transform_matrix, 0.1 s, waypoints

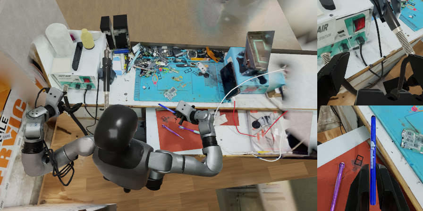R 248 -146 83, 16 75 -64, 97 -24 -3, 7. L 156 287 206, 76 -28 -59, -33 -94 1, 82. Camera -58 -142 1021, 32 8 -94, 26 -97 0
right matrix: 0.173 0.971 0.164 0.248 0.622 -0.237 0.746 -0.146 0.764 -0.027 -0.645 0.083; gripper: 0.007
left matrix: 0.559 -0.333 0.759 0.156 -0.185 -0.943 -0.277 0.287 0.808 0.014 -0.589 0.206; gripper: 0.082

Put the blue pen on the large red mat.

right matrix: 0.139 0.980 0.140 0.247 0.643 -0.197 0.740 -0.178 0.753 -0.013 -0.658 0.075; gripper: 0.002
left matrix: 0.559 -0.334 0.759 0.156 -0.186 -0.943 -0.277 0.287 0.808 0.014 -0.589 0.206
